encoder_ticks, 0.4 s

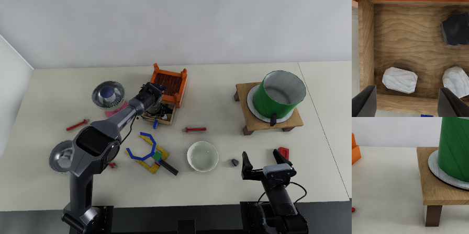R joints 5 2 -2 1 20 -1, 178 -287 187, 96 6 -28, 6 -100 -1, 100. L joints -30 125 -95 11 55 -22, 418 92 68, 22 7 -97, -25 -96 -13, 49. Camera -1 -2 857, 44 0 -90, -2 -100 -1
2101,2076,2030,2062,2279,2042,100,1703,3475,971,2179,2677,1798,49

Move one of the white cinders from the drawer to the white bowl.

2101,2076,2030,2062,2279,2042,100,1705,3472,968,2179,2696,1805,49
